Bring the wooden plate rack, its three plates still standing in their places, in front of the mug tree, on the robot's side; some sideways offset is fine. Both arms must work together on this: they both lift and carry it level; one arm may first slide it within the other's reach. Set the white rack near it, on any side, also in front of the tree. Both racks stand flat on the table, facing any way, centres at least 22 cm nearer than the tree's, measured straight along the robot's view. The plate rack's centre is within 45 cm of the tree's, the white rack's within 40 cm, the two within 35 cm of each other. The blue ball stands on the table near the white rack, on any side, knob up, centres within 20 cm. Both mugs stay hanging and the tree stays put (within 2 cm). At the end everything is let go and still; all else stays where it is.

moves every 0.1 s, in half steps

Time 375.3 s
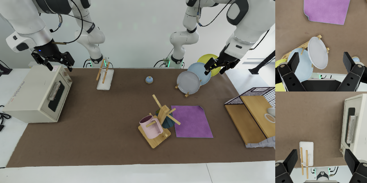C554 R407605355495600506400495499087e399562465 L601615366497600504401498487087e601559482

R525512506501504498460 L519504514500490503460
R551524512504508498460 L540508527503482507460
R576536518505512496460 L560512541504472508460
R594546524506516495469 L569514555505466511471
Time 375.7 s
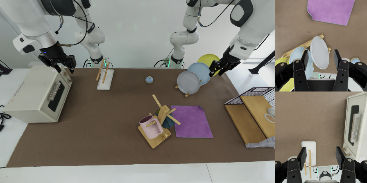C554 R412607356495600508400494502053e400562465 L607617367496600505402497480050e602559482

R600548525507516493484 L568512564505462514487
R578538519505514494495 L544504559502470511495
R575536519503514492500 L541502562502470511500
R578538519504516491500 L540502564501470513500
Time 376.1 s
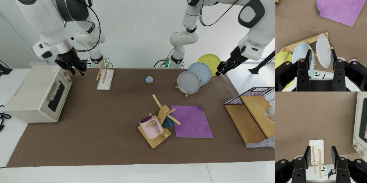C554 R424613359496599511400495508042e402562465 L617619372491599507406494467041e603559485

R587542523505516489500 L547506568502466514500
R572534520504514491500 L537504559502472511500
R576536521505514494500 L539506558502470511500
R581538521506516492500 L539506558502468511500
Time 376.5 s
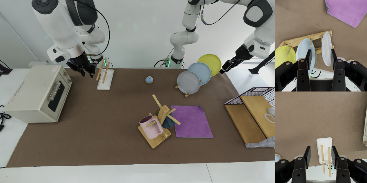C554 R434618361499599514401497514042e403563465 L625621378486599507411491454041e604558489

R591542524506516492500 L546506563502464514500
R575536519504514491500 L535504555501470513500
R576536521504514491500 L538504557501470513500
R578538522504516491500 L537504559501468513500
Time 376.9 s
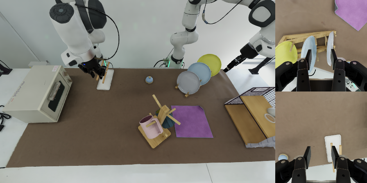C554 R445623364501599517402498520042e405563464 L634622384481598507419488442041e605558492

R588540524506518492500 L544506562501466513500
R574534521505514494500 L531502552500472510500
R578536522506514492500 L535502555502470511500
R581536521506516492500 L535502555501468513500
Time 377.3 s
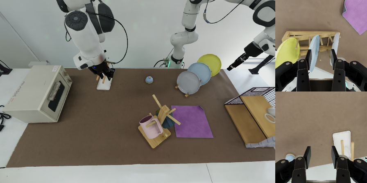C554 R455628366504598519403499526042e406564463 L642624390477597506428487432041e606557494

R590540523507518490500 L542504558502464514500
R572532520506514492500 L531502549499470512500
R576534521506514492500 L532502551501470513500
R579536520506516492500 L534502552501468513500
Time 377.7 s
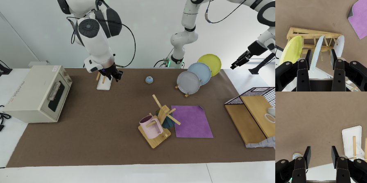C554 R466633368507598521405500531042e408565461 L651626396472596504438485423041e607557495

R590540523507518490500 L541504557501466513500
R574532521506514492500 L530502547499472512500
R575534522506514492500 L530502547499470512500
R580534523506516492500 L532502548501468513500
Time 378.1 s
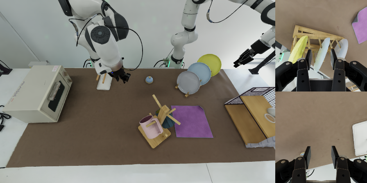C554 R476639371510597523407501537042e411566459 L659628402468595501450484415041e608557496

R588538524507518490500 L540504551502464514500
R574532521506514492500 L530502541501470513500
R575534522507514493500 L530506541501470513500
R581534521507516493500 L529510538501468513500
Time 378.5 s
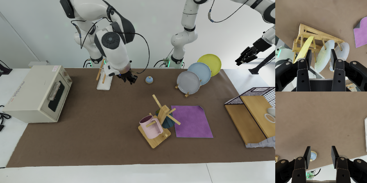C554 R487644373513596524409501542042e413568457 L666629409464593498463484409041e609557497

R590536523509518491500 L535514540502466514500
R575528519506514492500 L527512532502472511500
R578530519507514493500 L527516532502470511500
R582530520509516491500 L523520529503468512500
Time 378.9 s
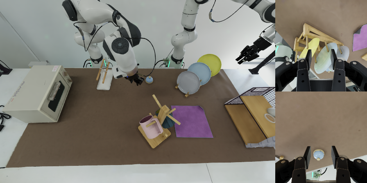C554 R497649376515595526412501548042e416570455 L672631415461592495476484404041e610557498

R592532520509518491500 L527524532502464514500
R578526515507516490500 L522522524502470511500
R581526514507516490500 L521526525502470511500
R585526515509516491500 L520528524502468511500
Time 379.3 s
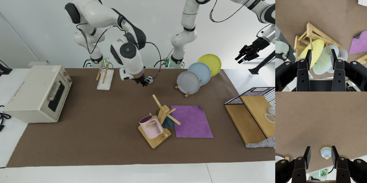C554 R507655379519594527416502554042e419572453 L676634420458590492489486402041e611558499

R594528516509518491500 L520534524502464511500
R581522514507514493500 L517528517500470510500
R587524513509514491500 L513532519500468510500
R589526513509516491500 L510536520500466510500
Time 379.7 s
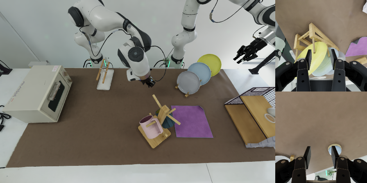C554 R518660382522594528419501559042e423575450 L678638425455589488503488401041e612558499

R597530513510518490500 L509542521500462510500
R581522511509514491500 L505534516499470509500
R585524512509514491500 L499536519499468509500
R588524512509516491500 L496538519500466510500
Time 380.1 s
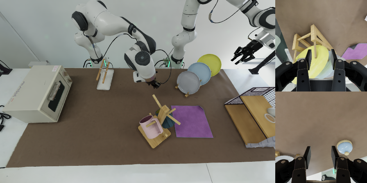C554 R528665384525592529423501563042e427579448 L680644428453587484517490402041e612558500

R598528514510518490500 L491544523500462510500
R582522513509514491500 L490534517500470507500
R587524513509514491500 L483536520500468507500
R589524513510516490500 L476538520500466507500
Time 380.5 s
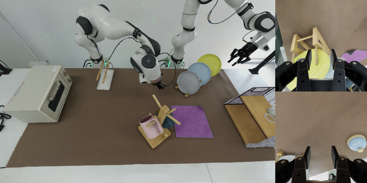C554 R539670386528591529427501568042e432583446 L680651432452586480530495405041e612558501

R599528513510518490500 L472542522499462509500
R583522511509516491500 L472530519495468506500
R585524512509514491500 L466532520495468506500
R582520510509514491500 L463530517496468505500
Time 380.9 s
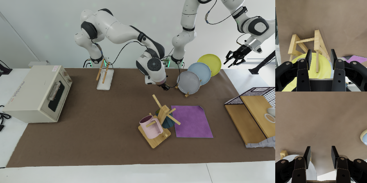C554 R549675389532590530431500572042e437589444 L678659436452584476542498409041e611557502

R579518510509514491500 L461528516496468505500
R573516508509514491500 L462526515495470504500
R564512507507512490500 L467518511495474504500
R556508504506510492500 L470512508495476504500
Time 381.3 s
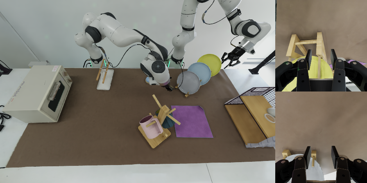C554 R557679390534589530434500576042e441593443 L674665438452583472551501414041e609557505

R548504502506510492500 L474508506494480501500
R542500503507508493500 L478504504494482501500
R538500503506508495500 L479502502494484501500
R538500503505508494500 L480500500494484501500
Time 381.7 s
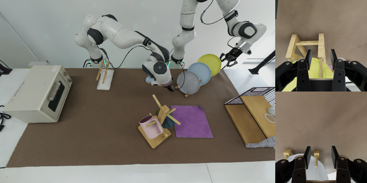C554 R561681391536588530436500577042e443596442 L672667439452583471555502416041e608557506

R536500504505508494500 L480500500494484501500
R536500504505508494500 L483500500494484501500
R529498504505506494500 L484494498494486501500
R524494500505504494500 L487490498494488498500
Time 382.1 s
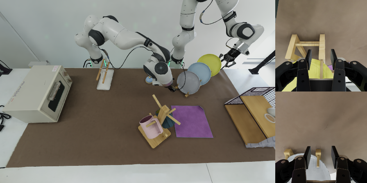C554 R563682391537588530437500578042e444597442 L671669440452582470557503418041e608557507

R520492500505504494500 L490486497494488498500
R518492498504504495500 L491486496494490498500
R517492500504504495500 L491486496494490498500
R516492502505504496500 L491486496494490498500
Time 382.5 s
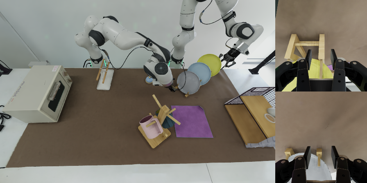C554 R564681391538588530438500578042e445598442 L671669440453582468559503419041e607557508

R514494501505504496500 L492488497494492498500
R510496500 L493488500494494498500
R504500501 L496492499
hold
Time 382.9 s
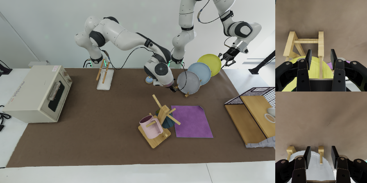C554 R566681391540587531439500579042e445599442 L670667440455582464561500421041e604558511

hold
L503504500
R497498500 L504506498
R497498500 L504504498
R496498502 L504504498
R496498502 L504504498
R496498502 L504504498
L504504498
L504504498
L504504498
R515510513 L488514486
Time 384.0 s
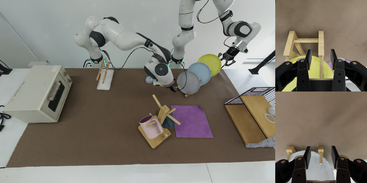C554 R566681391539586531439499579042e446599442 L669667440455582464562499421041e604558512

R533520526 L472522474
R554534541 L453532459
R566544545 L441536455
R566546535 L440534459
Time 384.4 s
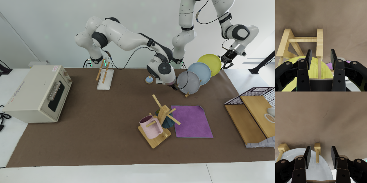C554 R571684399539586533438497579042e448601443 L664671434455582465561500421041e604557511

R558548522 L447530467
R546544508494502498500 L457524474
R534538500493502500500 L465520480
R528532496493502500500 L472516484
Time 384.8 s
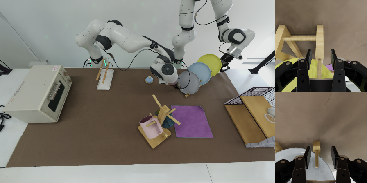C554 R578689403539586534439497579042e452606444 L658675430454582465561500421041e604557510

R522526494493502500500 L478512489
R519524491493500500500 L480510490
R517524490493500500500 L481510492
R516526492492500501500 L481512492
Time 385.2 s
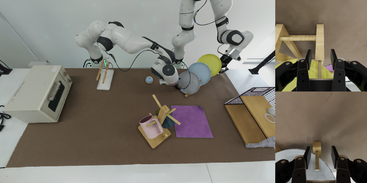C554 R579691404540585534438497579042e454608444 L656677429454582465561500421041e604557510

R517528493492502501500 L481514492
R517528493492502501500 L481514492
R514522491492502501500 L486510492
R511518488492500501500 L489506495
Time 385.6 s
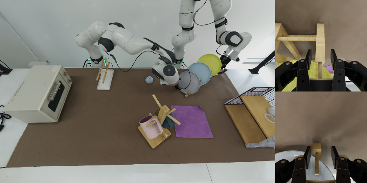C554 R581693405540585534439497579042e455610445 L655678428455582465562500421041e604557510

R508514486492500501500 L492504497
R506512485492500501500 L494502498
R503514485492500501500 L494502498
R502514487492500501500 L494502498
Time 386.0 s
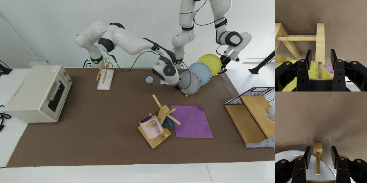C554 R581693405540585533439498579042e455610445 L655678428455582465561500421041e604557509

R504514488492500501500 L494502498
R503510492494500501500 L496502499
R504506495
hold
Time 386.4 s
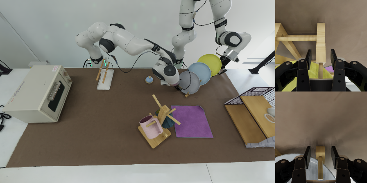C554 R582695404539587531438500579042e456611445 L654679427455582465561500421041e604557509

hold
hold
hold
hold
hold
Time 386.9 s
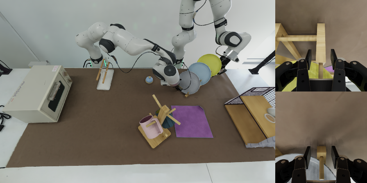C554 R582694403539587531439500579042e456612445 L654679427455582465561500421041e604557509

R497500500500500500460 L500498500500500500460
R497500500500500500460 L500498500500500500460
R497500500500500500460 L500498500500500500460
R497500500500500500473 L500498500500500500474
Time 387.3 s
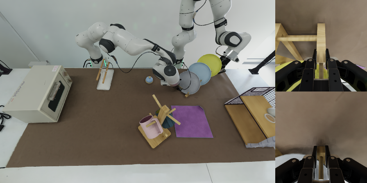C554 R582694403539587531439500579018e456612445 L654679427455582465561500421019e604557509

R497498500500500500483 L500498500500500500481
R497498500500500500483 L500498500500500500481
R497498500500500500483 L500498500500500500481
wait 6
R497486500 L500484500
R497472500 L500470500
R497454500 L500454500
R499438502 L500436500
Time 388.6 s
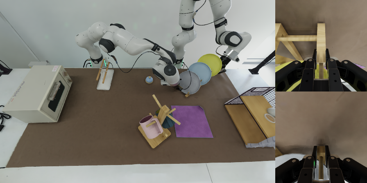C554 R582693403540587530439501579018e455611445 L654678427455582464561499421019e603557510

R496434505 L499434504
R497438508 L500436507
R497456510 L499454512
R499472512 L499468512
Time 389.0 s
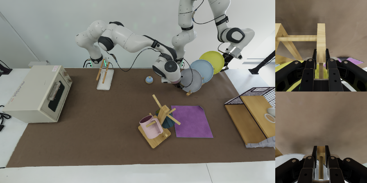C554 R582686402540587529439502579018e455608445 L654671426455582464561498421019e601558514

R498482513 L501480513
R499488514 L501484513
R499488514 L501486513
R499488514 L501486513
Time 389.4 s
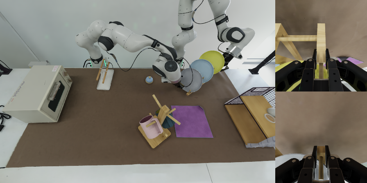C554 R582686402540587530439501579018e454608446 L654671426455582464561499421019e600558514

R499488512 L502484511
R501490508 L503486507
R502494504 L502490504
L502496501
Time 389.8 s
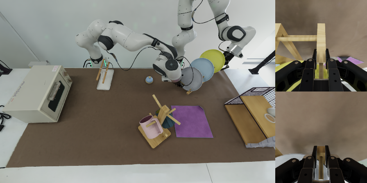C554 R582684404539587530439500579018e454607446 L654669427455582465562500421019e599558515

hold
R500504500
R498504499
R498504499
R498504499
R498504499
R498504499
R498504499
R500504500
R481504496500502500490 L484502491500504500490
R463504493500504500490 L467502484
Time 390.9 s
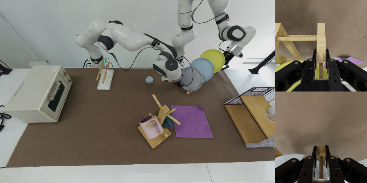C554 R581684404539587531439500579018e454606446 L653669427455582465561500421019e599558515

R434502489500508500490 L441502469500508500490
R410496484501510498490 L420502460499510502490
R415488485500510497490 L425500463497508500490
R406482486498510496490 L418500463494508501490
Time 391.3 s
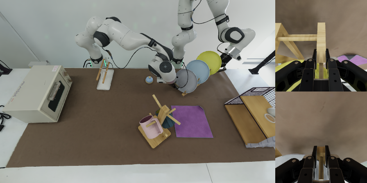C554 R572686401539587530442498581018e449599445 L645669422452582470557503418019e598558515

R403482487497512498490 L417500465494508498490
R411482490497510498490 L423500469494506498490
R407484489497512498490 L419500466494506498490
R402484489498512496490 L414500462494506498490
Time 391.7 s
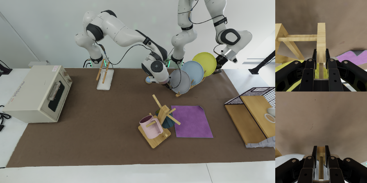C554 R560686399540587529445498584018e441590446 L634669417451583473552503415019e597558516

R411486490496512495490 L421500465493504500490
R407486489496512495490 L418502463493506500490
R404486490496512495490 L415502463493506500490
R414484492495512496490 L424500465493504500490
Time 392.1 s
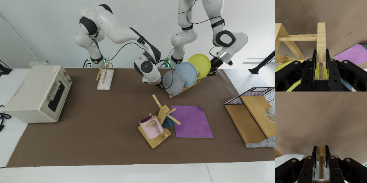C554 R548686397542587527449498586018e434583448 L622669411449582475548503412019e596558516

R411486490497512498490 L420502464494504498490
R413486491495512496490 L423504464494504498490
R423488491496510495490 L432504468494504498490
R436498493496510495490 L443516473493502500490
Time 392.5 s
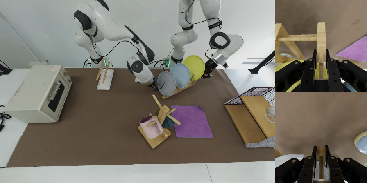C554 R536687396543587525453498588018e428577450 L610669406448583477544503410019e596558516

R449506495497508498490 L456526478493502500490
R461512496497508498490 L468532482494500501490
R472516497498506496490 L482536484
R482514497496506495490 L491538486
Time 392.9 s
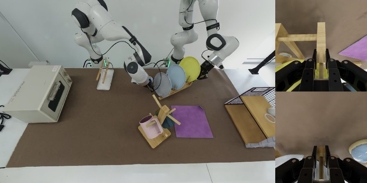C554 R530690396543587524455498589018e426576451 L605671405448582477543502410019e597558515

R489512495496506495490 L496538485
R493506493495504496490 L503534485
R496506492496504495490 L505534486
R499506492496504495490 L508534486
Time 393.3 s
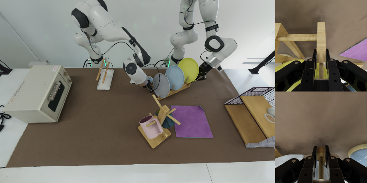C554 R529692396543587524456498590018e426576451 L603674405448582478542502409019e597558514

R500506490496504495490 L508532486
R503508490496502495490 L509532487
R503508490496502495490 L511532485
R504504488496502495490 L512530487496496499490
